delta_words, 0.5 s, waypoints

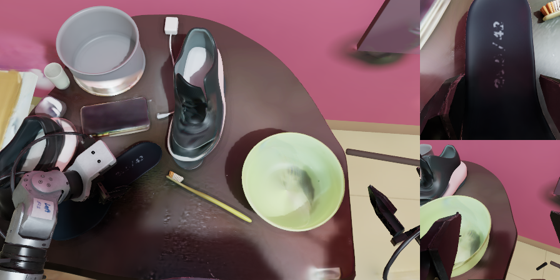R 286 532 131, -35 29 89, 94 6 35, 80. L -185 696 188, 52 77 37, 61 -2 -80, 67. Camera 729, 0 94 35, 100 0 0

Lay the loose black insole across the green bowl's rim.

L right 20 up 90 near 30 ccw 9 tipleft 1 close 40
